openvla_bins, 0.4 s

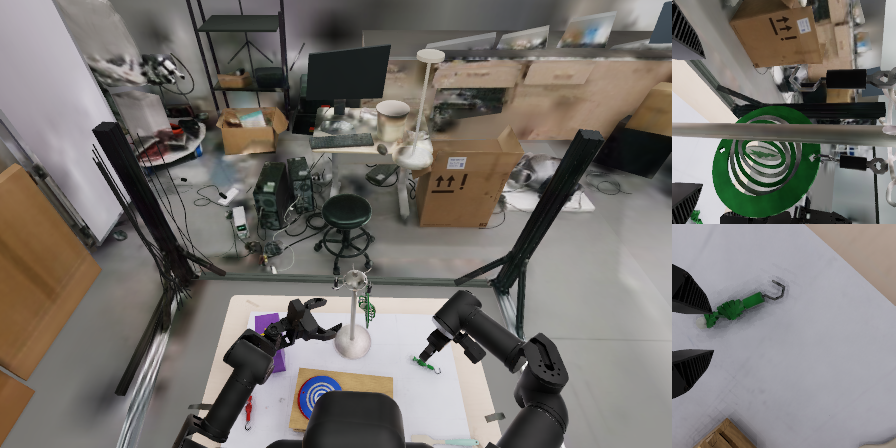R 312 455 1192, -25 74 63, -72 29 -63, 30. L 4 293 1146, 83 -19 53, 52 61 -60, 94. Camera 1256, -1 -71 -71

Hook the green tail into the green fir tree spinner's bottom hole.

144 139 140 150 117 61 83 128 128 128 128 128 128 255
